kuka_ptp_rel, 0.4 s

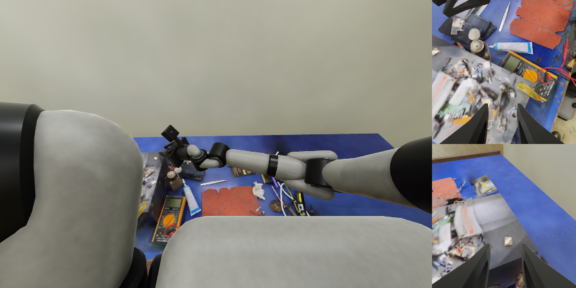R joints -32 8 -70 -92 33 13 2, 442 269 228, 34 89 -31, 94 -35 0, 29. L joints -40 123 -74 -113 43 -32 -49, 275 378 281, 32 -60 -74, -89 -46 -1, 27. Torso joints 705. Base. Camera 65 61 659, 69 1 -72, 0 -100 -1

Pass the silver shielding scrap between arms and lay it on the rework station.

R: PTP_REL {A1 0.05, A2 0.05, A3 0.06, A4 -0.26, A5 -0.07, A6 0.10, A7 0.00}
R: GRIP(30.2)
L: GRIP(27.8)
